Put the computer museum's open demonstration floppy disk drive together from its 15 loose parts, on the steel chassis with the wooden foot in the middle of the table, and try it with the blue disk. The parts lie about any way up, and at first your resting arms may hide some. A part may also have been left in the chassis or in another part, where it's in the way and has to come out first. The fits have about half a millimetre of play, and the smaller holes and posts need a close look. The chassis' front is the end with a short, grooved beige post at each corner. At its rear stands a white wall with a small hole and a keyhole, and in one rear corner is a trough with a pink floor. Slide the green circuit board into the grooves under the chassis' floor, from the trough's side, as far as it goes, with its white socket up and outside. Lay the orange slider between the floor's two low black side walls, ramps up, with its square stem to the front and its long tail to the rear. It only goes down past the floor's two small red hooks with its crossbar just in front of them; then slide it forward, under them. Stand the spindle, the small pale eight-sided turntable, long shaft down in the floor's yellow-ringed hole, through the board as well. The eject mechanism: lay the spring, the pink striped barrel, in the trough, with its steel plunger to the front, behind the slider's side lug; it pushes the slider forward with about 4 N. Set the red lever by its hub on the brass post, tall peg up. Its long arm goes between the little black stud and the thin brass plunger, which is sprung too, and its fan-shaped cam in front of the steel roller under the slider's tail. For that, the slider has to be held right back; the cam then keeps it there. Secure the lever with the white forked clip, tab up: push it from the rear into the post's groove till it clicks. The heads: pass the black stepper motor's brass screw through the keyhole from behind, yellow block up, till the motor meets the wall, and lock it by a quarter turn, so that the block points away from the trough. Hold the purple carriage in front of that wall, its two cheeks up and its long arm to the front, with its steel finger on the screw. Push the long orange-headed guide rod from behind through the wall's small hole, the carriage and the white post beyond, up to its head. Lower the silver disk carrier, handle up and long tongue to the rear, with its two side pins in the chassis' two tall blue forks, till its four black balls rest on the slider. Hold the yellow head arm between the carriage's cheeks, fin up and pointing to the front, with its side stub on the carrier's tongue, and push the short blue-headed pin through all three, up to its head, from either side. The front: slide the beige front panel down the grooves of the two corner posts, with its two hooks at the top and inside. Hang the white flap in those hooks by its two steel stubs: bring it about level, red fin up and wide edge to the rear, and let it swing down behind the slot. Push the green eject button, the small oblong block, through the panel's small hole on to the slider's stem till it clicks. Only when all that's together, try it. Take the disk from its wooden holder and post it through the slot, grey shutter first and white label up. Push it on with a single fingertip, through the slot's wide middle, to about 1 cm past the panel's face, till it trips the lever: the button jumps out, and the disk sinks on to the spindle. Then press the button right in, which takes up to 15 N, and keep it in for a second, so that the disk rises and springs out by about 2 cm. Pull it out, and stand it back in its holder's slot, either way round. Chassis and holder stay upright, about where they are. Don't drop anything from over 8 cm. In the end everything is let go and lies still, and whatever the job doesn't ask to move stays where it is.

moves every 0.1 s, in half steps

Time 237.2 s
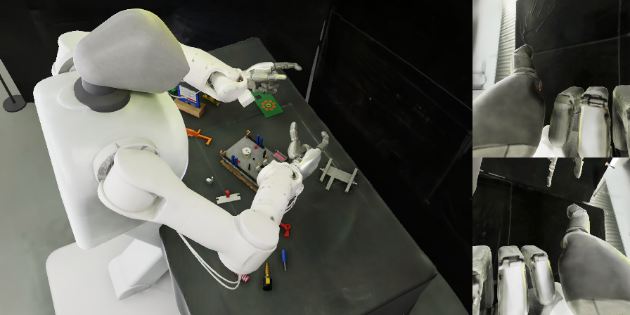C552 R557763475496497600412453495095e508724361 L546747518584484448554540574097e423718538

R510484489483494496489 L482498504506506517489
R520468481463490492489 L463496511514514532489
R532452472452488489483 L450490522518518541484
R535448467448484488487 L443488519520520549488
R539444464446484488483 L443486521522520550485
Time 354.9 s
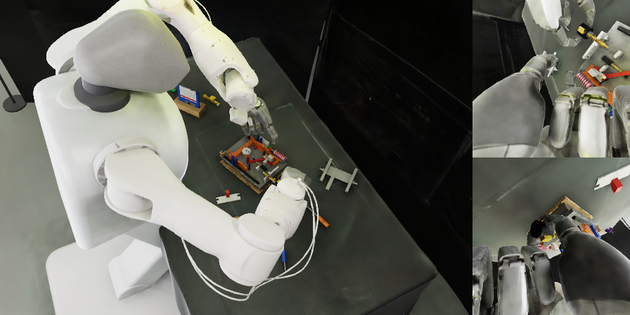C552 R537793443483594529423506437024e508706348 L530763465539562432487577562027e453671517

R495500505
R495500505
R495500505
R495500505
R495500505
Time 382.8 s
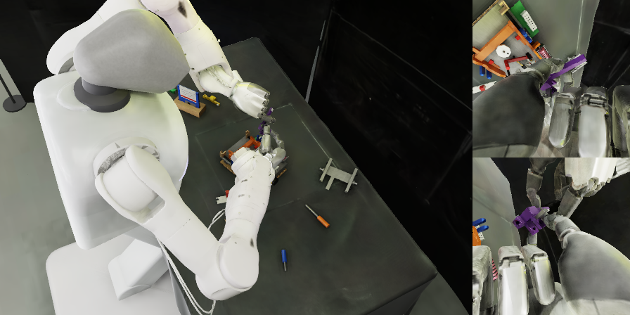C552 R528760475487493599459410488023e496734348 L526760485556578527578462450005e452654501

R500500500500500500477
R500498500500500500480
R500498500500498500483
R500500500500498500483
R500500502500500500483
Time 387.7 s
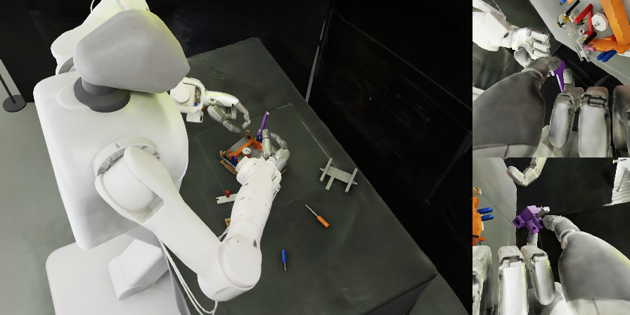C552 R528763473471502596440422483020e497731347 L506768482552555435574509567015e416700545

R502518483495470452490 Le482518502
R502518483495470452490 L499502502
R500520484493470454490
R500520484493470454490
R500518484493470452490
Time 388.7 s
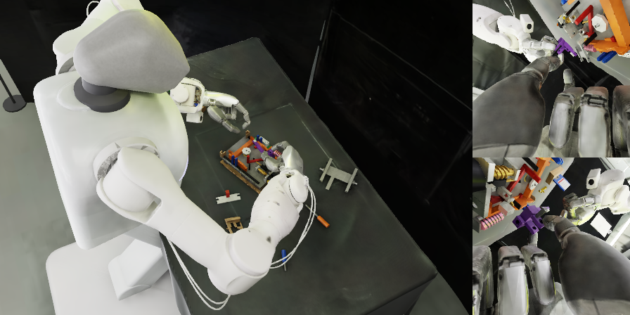C552 R528774464447552567417487445020e502724349 L506768482552555435574510567015e412704546

R499514488496476464490
R500510492498482472490 Le484516500
R499506496499490486490 Le485514499
hold
hold
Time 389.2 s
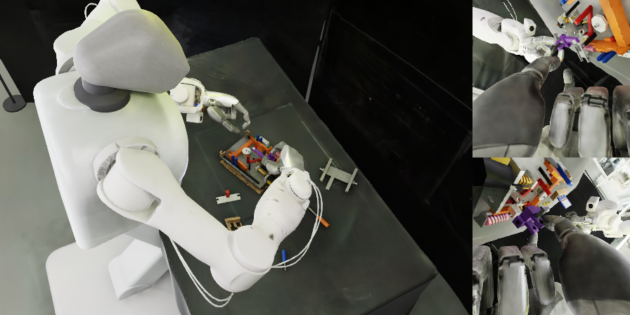C552 R528776462451565558425502434020e504723350 L506768482552556435574510567015e411705546

hold
hold
hold
hold
hold
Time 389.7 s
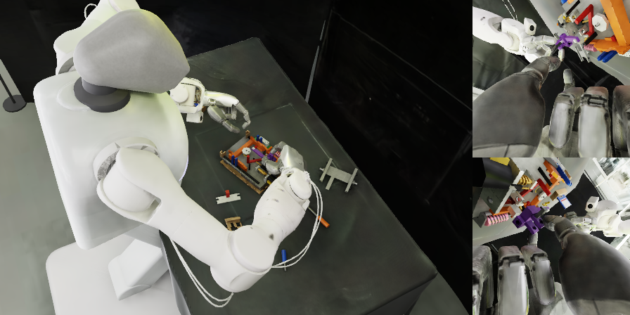C552 R528776462451565558425502434020e504723350 L506768482552555435574510567015e410706546

R500502500
R500506500
R500506500
R500506500500502498490
R500508500
R500508498
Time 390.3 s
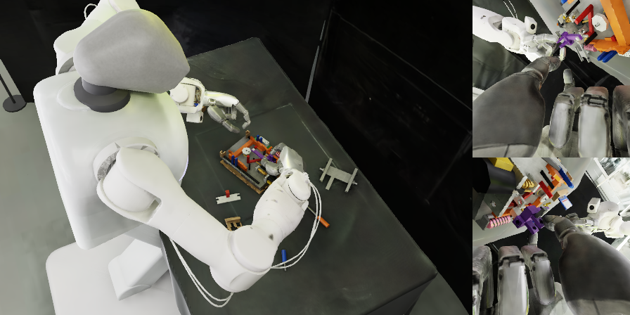C552 R528778462451565558424502435020e504723350 L506768482552555435574510567015e410706546

R500508498
R500508500
R500506500498500499490
R500506500
R500506500
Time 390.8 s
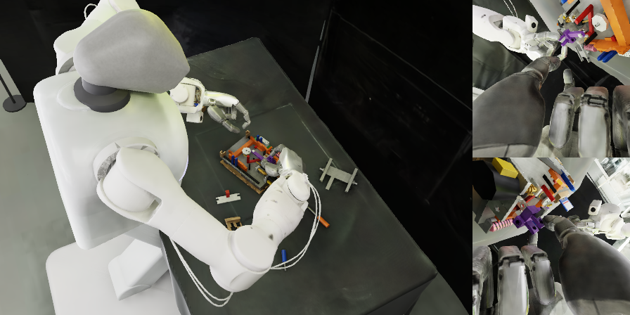C552 R528780462452566558424502435020e504724350 L506768482552555435574510567015e410706546

R500506500
R500506500
R500508500
R500508500
R500506500
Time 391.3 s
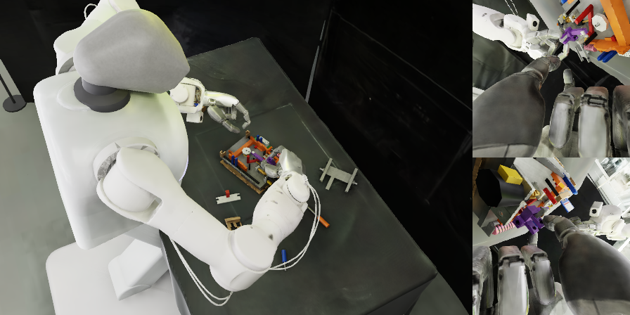C552 R528781462452566558424502435020e504725351 L506768482552555435574510567015e410706546

R500506500
R500508500
R500508500
R500506500
R502506500
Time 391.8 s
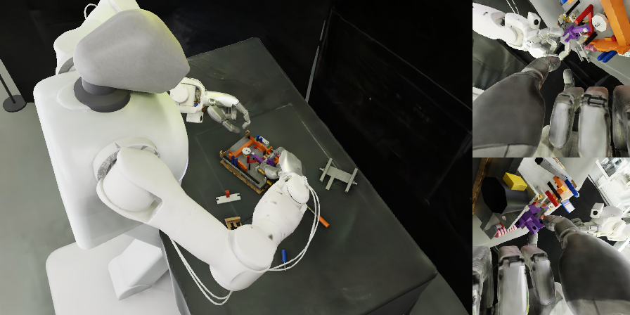C552 R528783462452566558424502435020e503725352 L506768482552555435574510567015e410706546

R502508500
R500508500
R500506500
R500506500
R500508500
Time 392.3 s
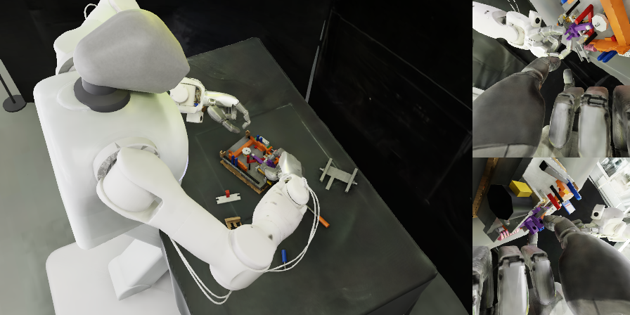C552 R528785462452566558424502435019e503726352 L506768482552555435574510567015e410706546

R500508500
R500504500
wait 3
R502498500
R502494500
R500494500500500500514
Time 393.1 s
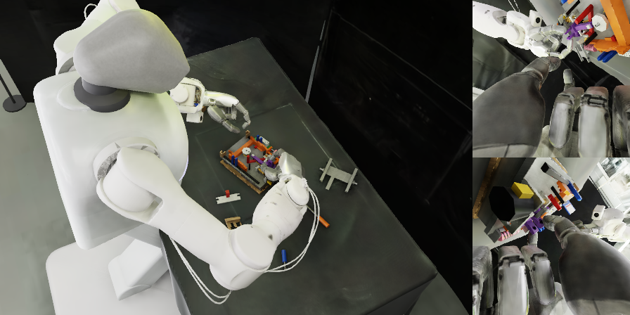C552 R528785462452566558424502435019e503726352 L506768482552555435574510567015e410706546

R500498500500500500513
R500500500500500500510
hold
hold
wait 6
R502478500
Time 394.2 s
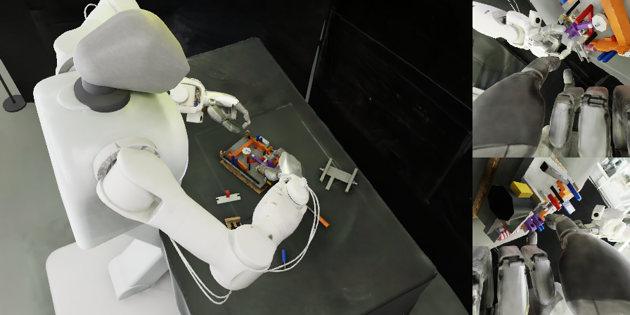C552 R528784462452566558424502435027e503725352 L506768482552555435574510567015e410706546

R502456500
R520470481495502495500
R537490463490504492500
R551506445487506489500
R562518432484506485500
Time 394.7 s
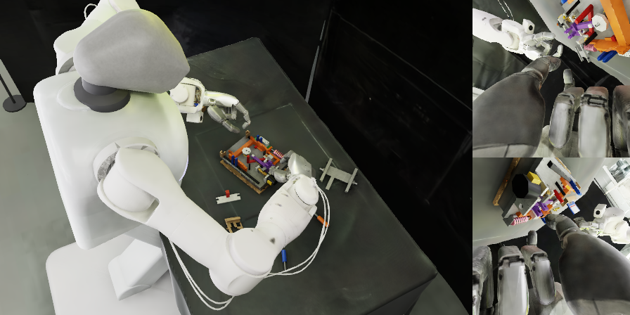C552 R537780452459574554422502437027e503720347 L506768482552555435574510567015e410706546

R567524427482506484500
R568522429482506484500
R566522429482506486500
R566522429482508486500
R568522429480508484500
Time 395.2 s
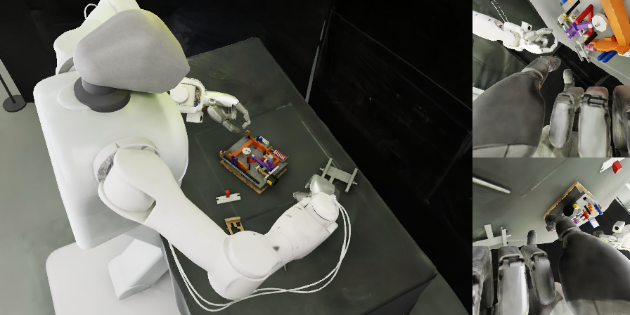C552 R554786435472586543419504441027e503716343 L506768482552555435574510567015e410706546

R567522427480506484500
R564520430482506486500
R563520434484506485500
R550516449487504489500
R537512463490504492500
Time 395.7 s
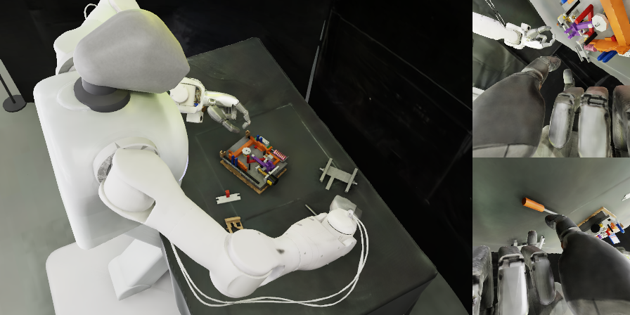C552 R572791416488595528416505445027e504715344 L506768482552555435574510567015e410706546

R518506481495502495500
R503502495
hold
hold
R497522505500498500496
R494544510
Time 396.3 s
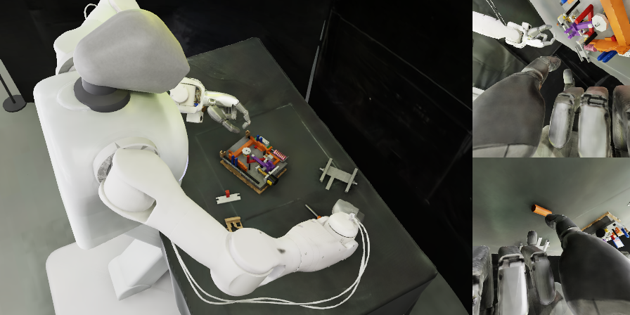C552 R573795415489596527416506445026e504716346 L506768482552555435574510567015e410706546

R492542510
R495530505
R497524505
R497520505
R499512502502500500492
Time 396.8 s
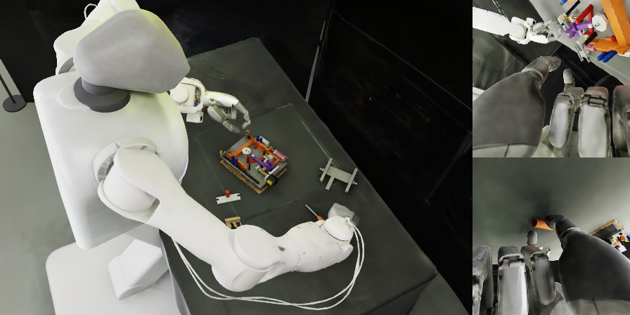C552 R572802416489596527417506445023e505720349 L506768482552555435574510567015e410706546

R500504500502500500492
R500502500500500500492
R500502500500500500495
R500502500500500500487
R500500500500500500489
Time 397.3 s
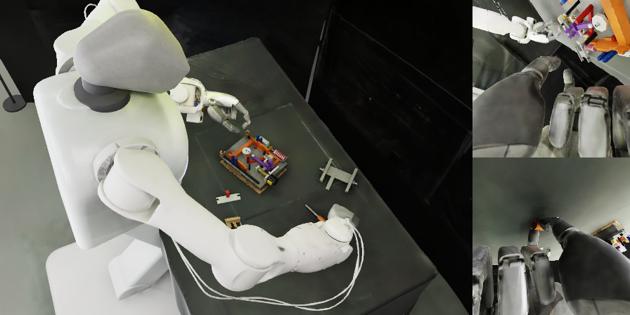C552 R572803416489596528417506445010e505720349 L506768482552555435574510567015e410706546

R500500500500500500493
R500500500500500500493
R500480500500500500493
R500458500
R501454498
R501456498
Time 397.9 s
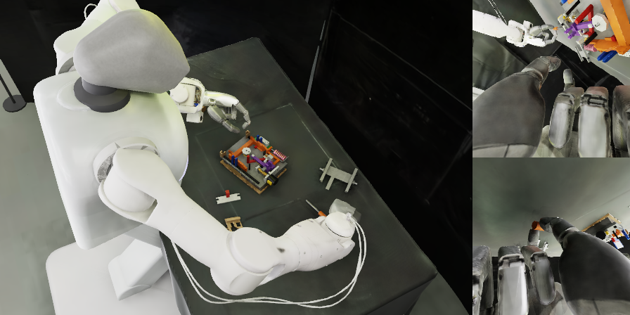C552 R572795416489595528417506445010e504717346 L506768482552555435574510567015e410706546

R502474500
R502494500
hold
hold
R485496524493496512493 L516494482495498503500
R468492548487492522493 L534488461489498507500
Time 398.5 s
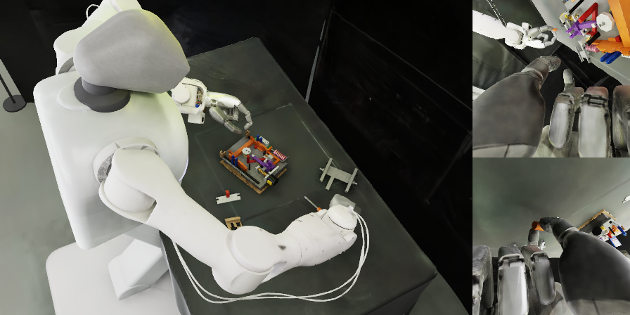C552 R570793419483596523418499443010e505715348 L509767479551555434573513567015e413707545

R455486572482488527493 L548484444488500509500
R449486580479486532493 L554482434486500511500
R452484577480488529493 L554480432484500510500
R457486570482490527493 L553482436486500509500e555522471
R467500551490494517493 L542486449490502509500
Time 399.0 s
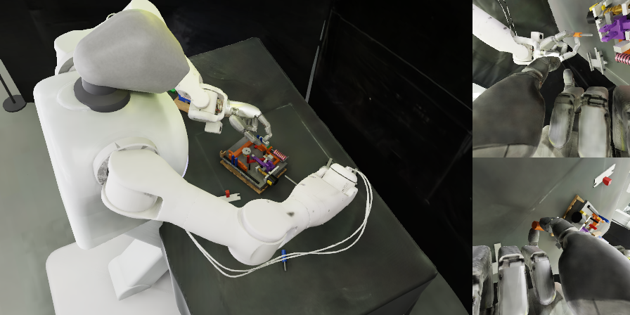C552 R558790437458590504427469439009e512715362 L522763464547551428571527566015e428710539

R473510535497496507493 L532490460491502506500
R487508513 L515494478495500503500
R497502503 L503498493
hold
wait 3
R498502500500502500493
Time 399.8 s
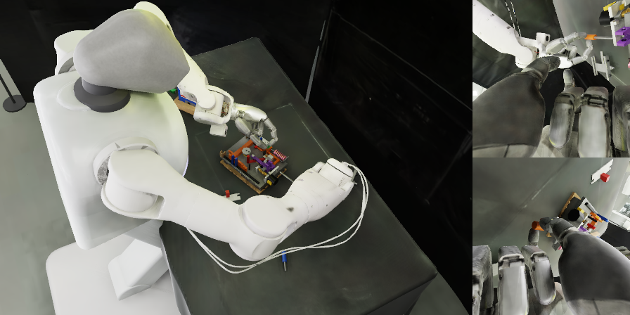C552 R555791441455589503429466438009e512716365 L526762459545549426570532564015e432712537

R494502501498504500493
R495500503
R495502503500504500493
R495502503
R497502503
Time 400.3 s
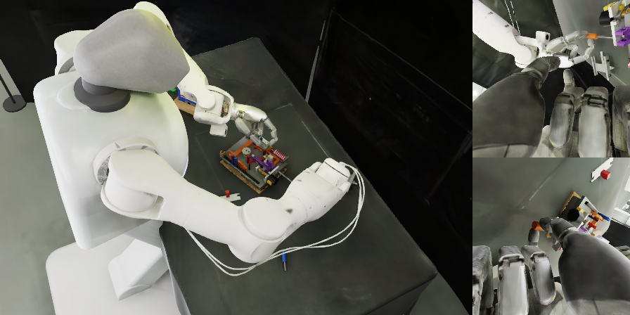C552 R553791442455589503428465440009e512716364 L526762459545549426570532564015e432712537

R495500505
R495500505
R495500505
R495500505
R495500505
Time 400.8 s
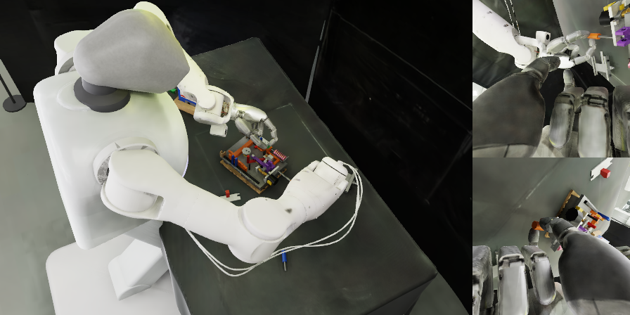C552 R552791443455589503428465440009e512716364 L526762459545549426570532564015e432712537

R495500505
R495500505
R497500505
R495500505
R500500500
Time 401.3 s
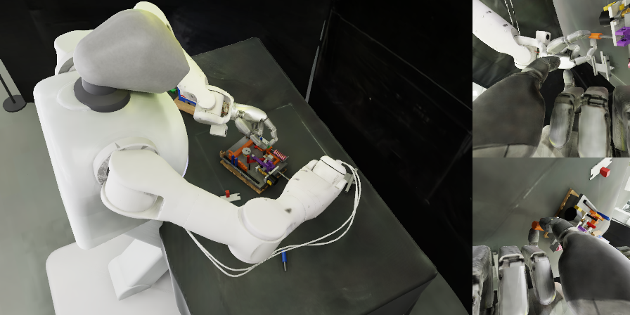C552 R551791444455589503428465440009e512716364 L526762459545549426570532564015e432712537

R500500500
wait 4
R502498500
R506498499
R504498499500500498493
hold
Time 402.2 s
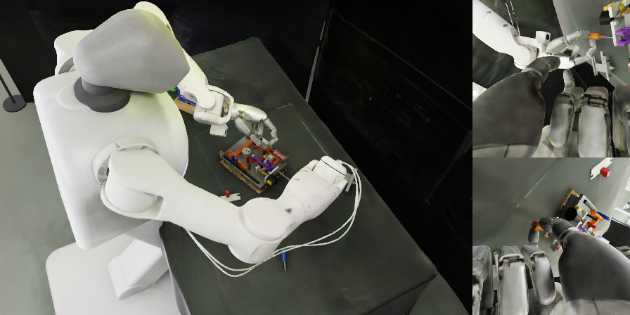C552 R552791443455589503428465440009e512716363 L526762459545549426570532564015e432712537

hold
R500500502498500500493
R497500505
R495500505499500502493
R496500507497500503493
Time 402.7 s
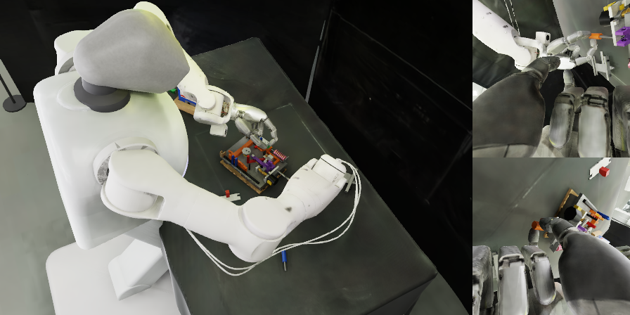C552 R551791444454589501428464441009e512716364 L526762459545549426570532564015e432712537

R495500505
R495500505499500502493
R497500505497500503493
R495500505497500503493
R495500505
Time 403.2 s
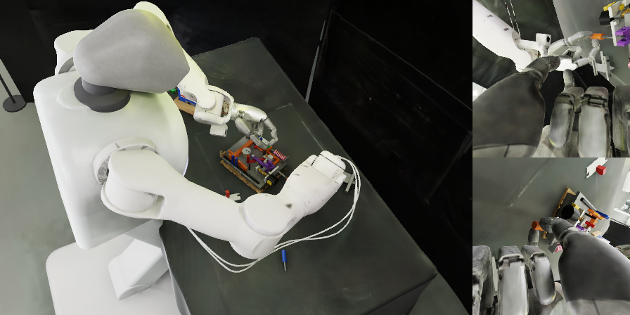C552 R550791445452588499429461442009e513716366 L526762459545549426570532564015e432712537

R497500505499500502493
R499500502
R497500505499500502493
R495500505497500503493
R495498505
